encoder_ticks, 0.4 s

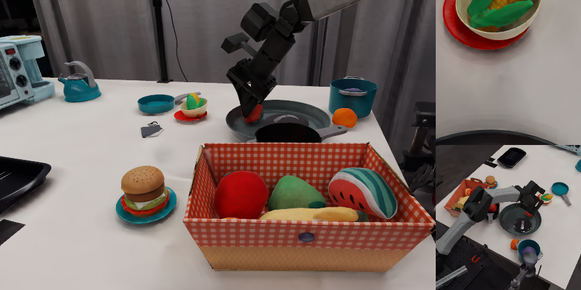R joints -14 148 123 -30 -5 -7, 581 -133 44, 58 -5 -82, -9 -100 0, 66. Camera 379 531 318, 37 -80 -48, -92 -39 -5
1892,3735,3452,1704,1992,1968,66

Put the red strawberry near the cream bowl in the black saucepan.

1892,3735,3447,1697,2002,1972,66
